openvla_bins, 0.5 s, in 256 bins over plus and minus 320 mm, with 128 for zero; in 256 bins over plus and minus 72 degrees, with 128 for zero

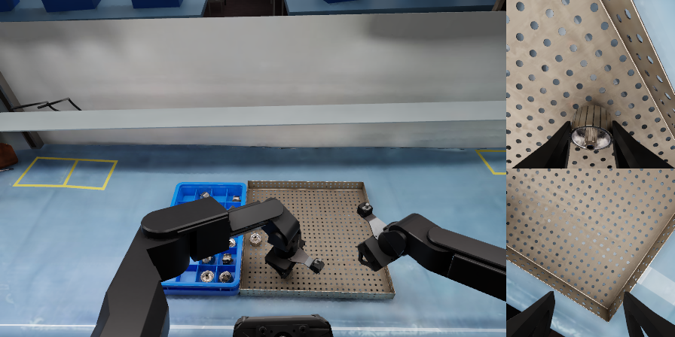R 292 212 792, -14 49 86, 86 -37 35, 60. L 92 279 887, 10 77 63, -58 56 -59, 35. Camera 843, -3 -73 -68

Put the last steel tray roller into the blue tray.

128 128 128 128 128 128 154 128 121 121 128 128 128 0
